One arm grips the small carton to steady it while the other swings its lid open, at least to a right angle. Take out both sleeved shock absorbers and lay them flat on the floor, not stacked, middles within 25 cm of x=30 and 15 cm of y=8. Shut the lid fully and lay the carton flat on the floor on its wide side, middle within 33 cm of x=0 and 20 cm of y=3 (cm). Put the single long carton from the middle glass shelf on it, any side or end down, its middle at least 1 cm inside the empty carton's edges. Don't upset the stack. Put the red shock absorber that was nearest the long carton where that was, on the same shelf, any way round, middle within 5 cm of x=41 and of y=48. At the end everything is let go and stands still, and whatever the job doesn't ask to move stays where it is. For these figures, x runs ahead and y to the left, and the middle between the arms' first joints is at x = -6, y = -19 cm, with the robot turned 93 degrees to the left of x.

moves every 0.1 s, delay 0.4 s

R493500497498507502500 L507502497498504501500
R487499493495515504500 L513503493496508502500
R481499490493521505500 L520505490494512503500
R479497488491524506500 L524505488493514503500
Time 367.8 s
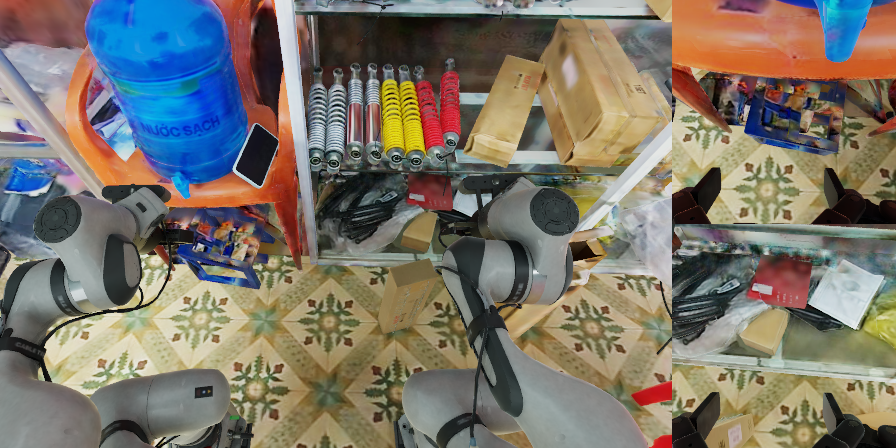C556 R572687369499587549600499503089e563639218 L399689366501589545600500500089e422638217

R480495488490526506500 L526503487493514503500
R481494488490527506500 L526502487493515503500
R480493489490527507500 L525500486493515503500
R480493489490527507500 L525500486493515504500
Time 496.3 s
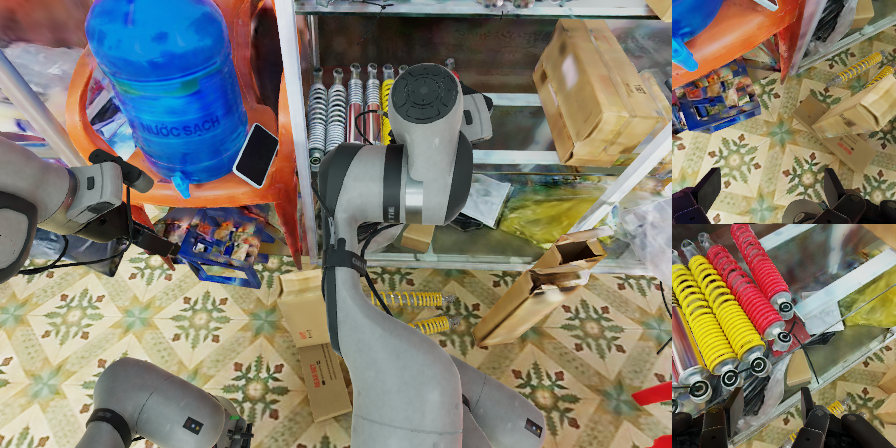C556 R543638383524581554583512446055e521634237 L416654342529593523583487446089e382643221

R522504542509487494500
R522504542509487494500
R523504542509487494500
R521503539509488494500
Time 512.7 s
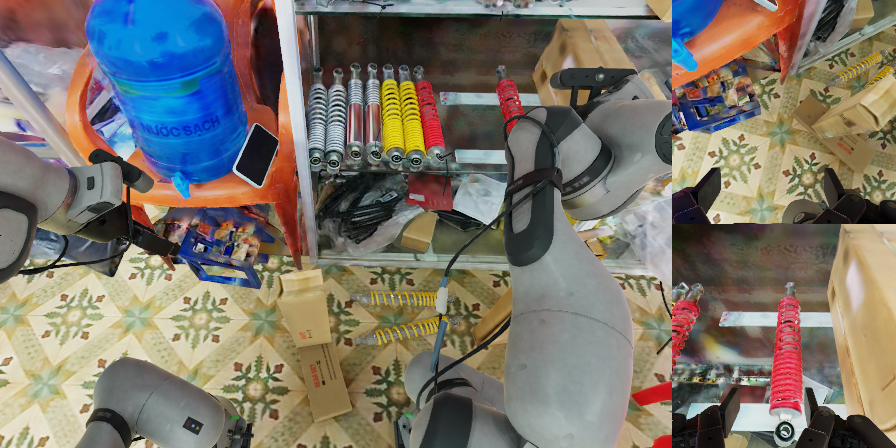C556 R602637403502562578600500497060e543618250 L416654342529593523583487446089e382643221

hold
hold
hold
hold
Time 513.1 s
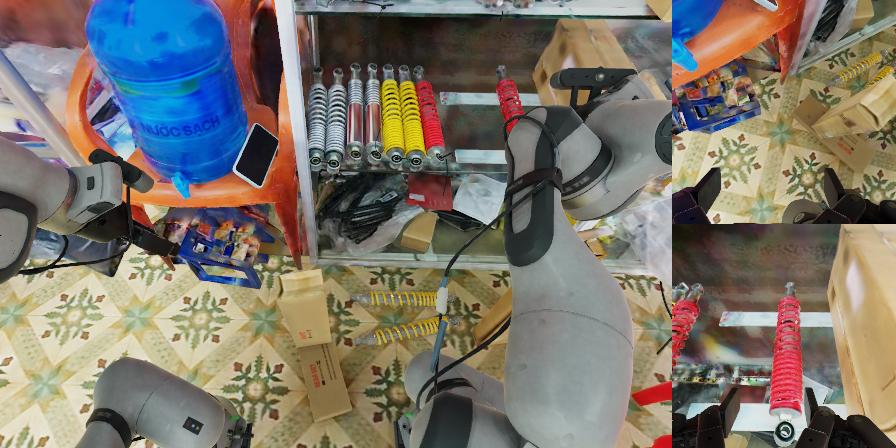C556 R602637403502562578600500497060e543618250 L416654342529593523583487446089e382643221

done
